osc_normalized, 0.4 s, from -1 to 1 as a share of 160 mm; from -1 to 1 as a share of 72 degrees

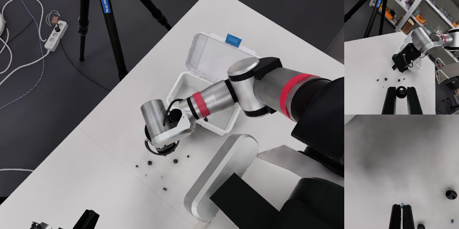R 296 -100 38, 0 0 -100, -93 37 0, 2. L 276 184 272, 26 -92 -30, -69 -40 61, 14. Camera 151 19 940, 19 -24 -95, -78 -62 0

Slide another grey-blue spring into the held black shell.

[-0.013, 0.473, 0.146, 0.200, -0.053, -0.099, 0.97, 0.000, 0.000, 0.000, 0.000, 0.000, 0.000, 1.00]
